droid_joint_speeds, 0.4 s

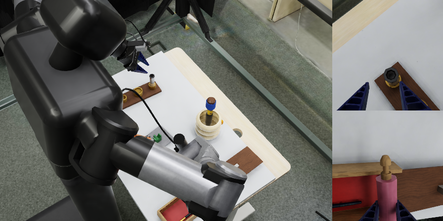R joints -57 -66 95 -115 -29 49 -96, 306 -243 98, 27 9 -96, 95 13 28, 21. L joints -34 77 -73 -97 4 5 33, 395 282 136, 56 -40 -72, -65 -75 -10, 39. Camera -134 -641 1369, 32 47 -83, 83 -56 0

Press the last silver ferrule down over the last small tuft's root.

[0.00, 0.00, 0.00, 0.00, 0.00, 0.00, 0.00, 1.00, 1.34, -1.02, 1.28, -0.48, -1.21, 1.35, -0.43, 0.61]
